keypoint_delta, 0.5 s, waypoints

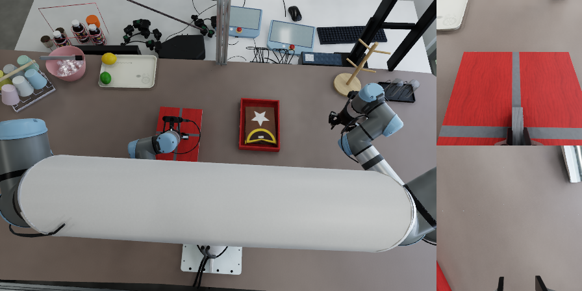R 565 1239 603, 0 100 0, 88 0 -47, 44. L -176 1351 624, 4 84 53, 100 0 -7, 15. Camera 1443, 2 92 39, 100 -2 0

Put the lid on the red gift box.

R500500500504500498496500502 L711490543484500501515500498
